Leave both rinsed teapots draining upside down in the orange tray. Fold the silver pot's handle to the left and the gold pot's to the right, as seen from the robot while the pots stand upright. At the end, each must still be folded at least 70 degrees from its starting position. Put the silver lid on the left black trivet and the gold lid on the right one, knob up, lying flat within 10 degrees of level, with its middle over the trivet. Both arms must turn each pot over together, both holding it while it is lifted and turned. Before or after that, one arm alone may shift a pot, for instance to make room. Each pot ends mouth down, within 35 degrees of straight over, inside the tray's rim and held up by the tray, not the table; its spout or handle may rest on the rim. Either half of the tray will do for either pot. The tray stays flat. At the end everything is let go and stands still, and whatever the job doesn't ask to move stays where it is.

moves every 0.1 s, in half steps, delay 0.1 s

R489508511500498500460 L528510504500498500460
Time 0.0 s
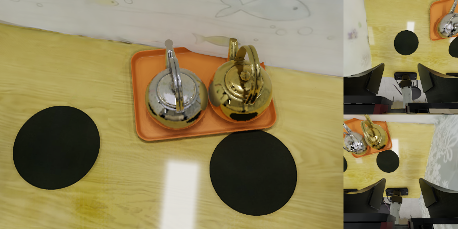C569 R569597287505587549599500489087 L431599300504588547600500491087

R477518522500496500460 L557518510502496500460
R470526532500494502474 L579524515504494500474
R474520530 L561512514508490499500
R476516534502496500500 L555506516512484499500
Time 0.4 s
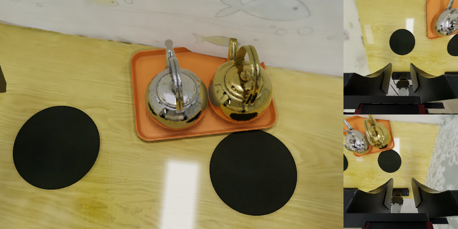C569 R565600290502588548600502493046 L441605301505590543599500489047

R475520538 L559506516514482499500
R467528542502496500500 L577512517512486497500
R476524534 L559506514512486497500
R478520536502500500500 L555506516512484497500
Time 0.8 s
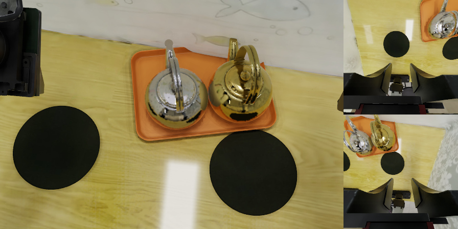C569 R560604294499588548600503497046 L452608302503589546600501491047

R477520540502500500500 L562514520512482497500
R469526542502498500500 L578524521510484497500
R476524534 L560522520508486497500
R476522534502500498500 L560524524508484497500
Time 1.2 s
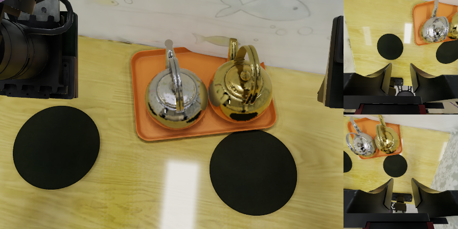C569 R555607299497588548600504499046 L463611303502587548600501495047

R477520538502498498500 L564524524510484497500
R469526542 L580528523510486497500
R476524534 L564526520508488497500
R476524534502500498500 L562526522508486497500
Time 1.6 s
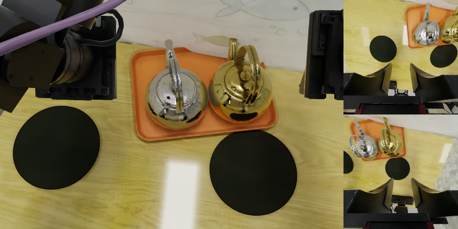C569 R551611304496588548600504502046 L474615305501586550600501497047

R474524536504498498500 L564528522510484497500
R467528540504496498500 L580532521512486497500
R474526534 L563524518510488497500
R474528536502498500500 L562526520512486497500
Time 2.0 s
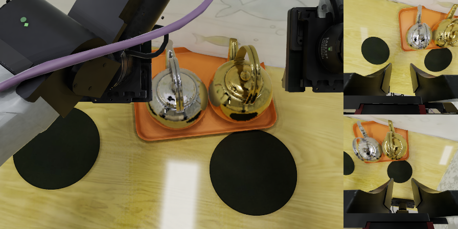C569 R546614308494588548600504505046 L484620306499585552600501500047

R475528538502498500500 L564528522514484497500
R469532542502496498500 L572532523514486497500
R472530536 L564528520512488497500
R478534534502498498500 L546524525512486495500
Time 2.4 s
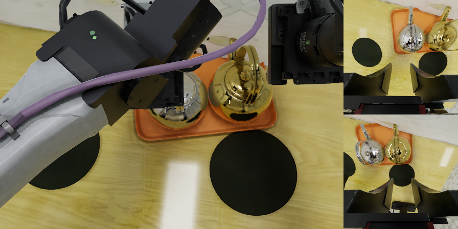C569 R542618313492588548600505508046 L494626307497584555600501504047

R484532531502498498500 L536518528514486495500
R486534531 L530516528514486497500
R486532531502498498500 L528520524512488499500
R488528525 L523520520510490499500
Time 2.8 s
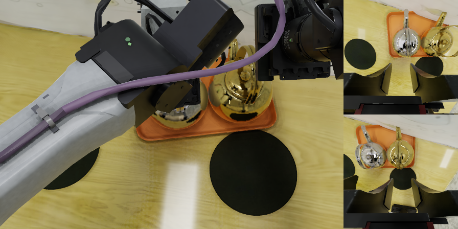C569 R540623316491588548599505509046 L498629310495581558600499509047

R490522523504498498500 L519516517508492499500
R489520519 L517514515508492499500
R489520519502498498500 L517516513506494502500
R491520519 L517518511506494502500
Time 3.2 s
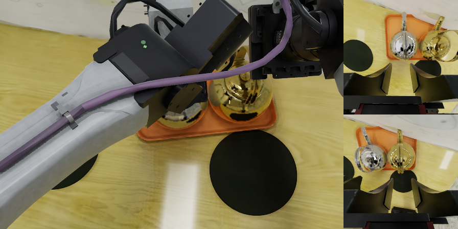C569 R539625318491587549599505510046 L500631312495580560599498511047

R491520519500498498500 L515516511506494502500
R493516513 L511510509506494500500
R495510508 L509508507504496502500
R494508506 L506508504
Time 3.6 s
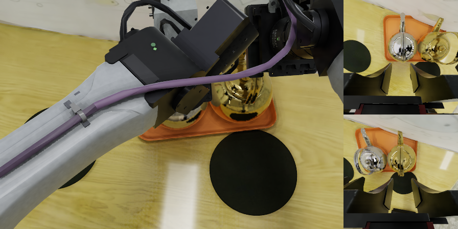C569 R538627320491587549599505510046 L502632313494579561599498513047

R494508504 L504508504
R494508504 L504506504
R494508504 L504506504
R496508504 L504504502
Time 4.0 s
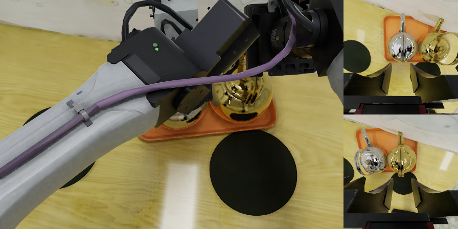C569 R538627320490587549599505511046 L502633313493579561599499513047

R500506502
hold
hold
hold
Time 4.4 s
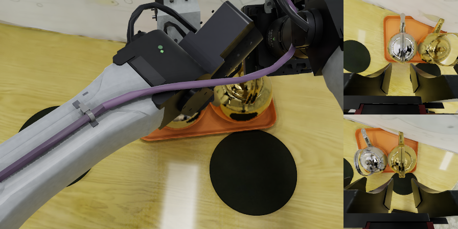C569 R538628321491587548599504511046 L502633314492578562599499514047

hold
hold
R498514506 L501512508500500498500
R497524510 L499522516502498496500
R495530514 L497530518
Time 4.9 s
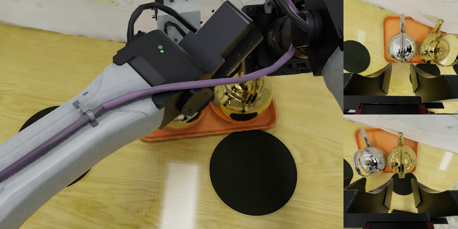C569 R538629321491587548599504511046 L503634314493578563599498514047

R495528514 L495534516498498496500
R497520514 L495528518
R497516514 L493524519
R497514514 L491524517498500496500
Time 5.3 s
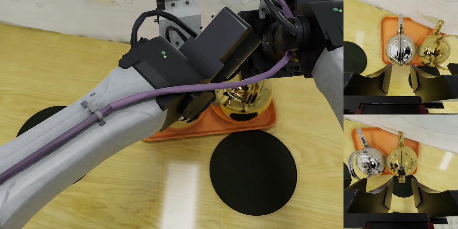C569 R537633322491587548599504511046 L503637316493577563599496515047

R497516512 L493524513
R499518510 L493526513496500496500
R499512508 L495518510
R498506506 L494516506
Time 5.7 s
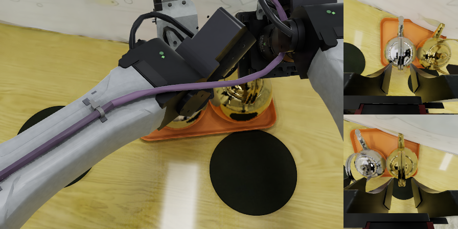C569 R537636324491587548599504511046 L503639318494577564599495516047

R498502504 L494514502
L492514501494502498500
L492514501494502498500
L492512501
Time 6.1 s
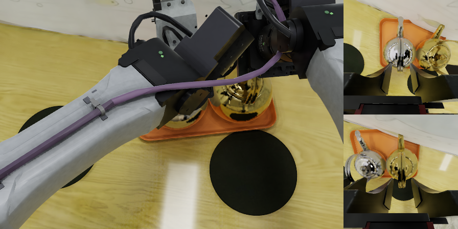C569 R537636324491587549599504511046 L503640318494577563598494516047

L496504500
hold
hold
hold
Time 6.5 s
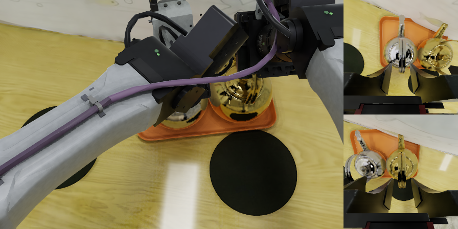C569 R537636324491587549599504511046 L502641318495578562599494516047

hold
hold
R500498500498500500460 L500494500500502502460
R500498500498500500460 L502492500500502504460
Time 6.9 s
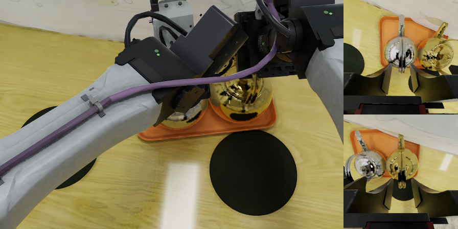C569 R537636324491587548599504511030 L502641318495578562599494515030

R500496500500500500470 L504490498500502504470
R498494500500500500482 L504486498500504506487
R500494500500500500482 L504486498500504506487
R498494500500500500482 L504486498500502506487
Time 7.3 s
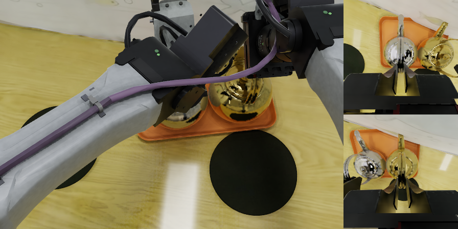C569 R537637324491587548599504511018 L502641318495578562599495514014

R506496500499510514490 L498488498503494492490
R514496499498518528490 L492488497506486478490
R520498497499526540490 L487488493509480463490
R524500494499530548490 L483490493511474453490
